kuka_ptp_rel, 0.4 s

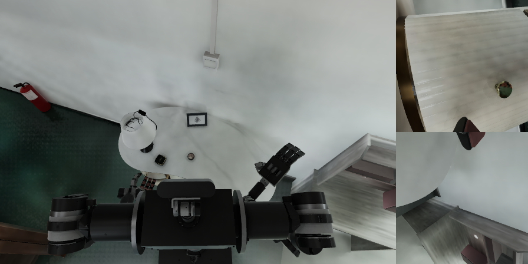R joints 96 -77 -132 -110 -91 87 64, 360 -481 275, 94 0 -33, -1 -100 -1, 117, tips -37 85 167, 68 210 227, 65 238 202, 64 257 170. L joints 71 90 79 22 16 -22 15, 442 394 -149, 71 67 -22, -34 61 72, 117, tips -34 -91 164, 55 -218 211, 55 -244 185, 47 -262 154. Camera -117 -38 1552, 48 0 -88, -1 -100 -1

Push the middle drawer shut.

L: PTP_REL {A1 -9.51, A2 -0.03, A3 2.83, A4 -13.06, A5 6.19, A6 2.73, A7 -9.20}
